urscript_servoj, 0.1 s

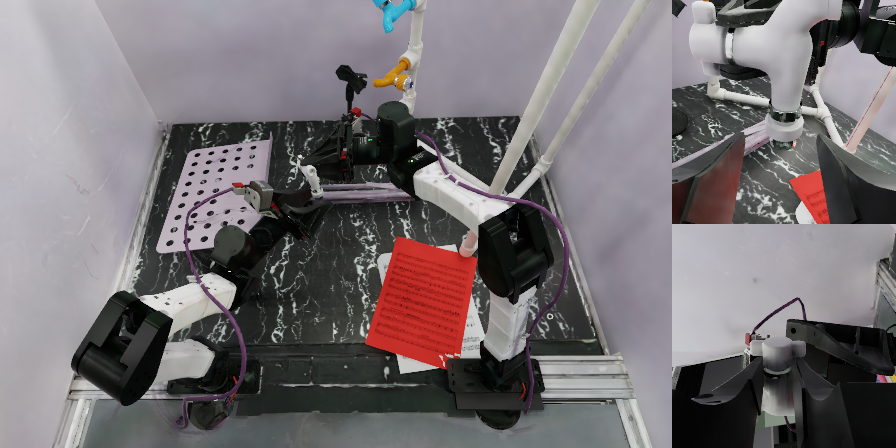R joints 31 109 88 13 -57 94, 346 87 312, 4 100 -9, -19 -8 -98, 21. L joints -29 72 22 67 16 -21, 301 71 259, 67 -68 28, -74 -62 27, 53. Camera -177 19 949, 52 2 -86, 0 -100 -2
servoj([0.5382, 1.9081, 1.5332, 0.2285, -0.9929, 1.6441]) # right
rq_move(193) # right
servoj([-0.5021, 1.2569, 0.3911, 1.1607, 0.2792, -0.3655]) # left
rq_move(98) # left

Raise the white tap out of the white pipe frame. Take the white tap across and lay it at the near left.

servoj([0.5374, 1.9119, 1.5315, 0.2252, -0.9923, 1.6439]) # right
rq_move(255) # right
servoj([-0.5012, 1.2698, 0.4185, 1.1536, 0.2802, -0.3555]) # left
rq_move(96) # left
